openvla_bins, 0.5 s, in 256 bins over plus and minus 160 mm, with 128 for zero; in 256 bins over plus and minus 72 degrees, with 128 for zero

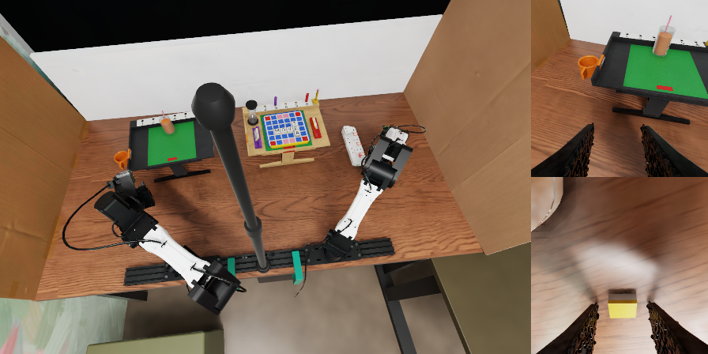R 447 8 1119, -3 65 76, 98 18 -11, 40. L -420 30 862, -30 -55 78, 94 -31 15, 37. Camera 1011, -2 -48 -88

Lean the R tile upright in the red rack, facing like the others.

128 128 128 128 128 128 100 130 125 126 129 129 129 104
